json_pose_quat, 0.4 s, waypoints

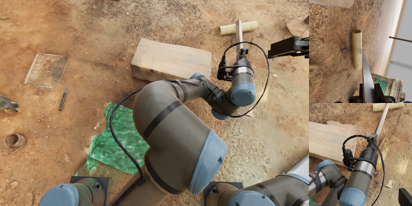R 378 -329 500, 48 1 -88, 3 -100 0, 88. L 619 -379 226, 90 -27 -34, 38 12 92, 16. Camera 82 -8 834, 42 3 -91, 3 -100 -2
{"right": {"position": [0.378, -0.329, 0.500], "rotation": [0.002, -0.968, -0.015, -0.249], "gripper": 0.088}, "left": {"position": [0.619, -0.379, 0.226], "rotation": [0.496, 0.597, 0.560, 0.289], "gripper": 0.016}}

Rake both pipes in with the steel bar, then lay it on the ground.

{"left": {"position": [0.594, -0.385, 0.231], "gripper": 0.000}}
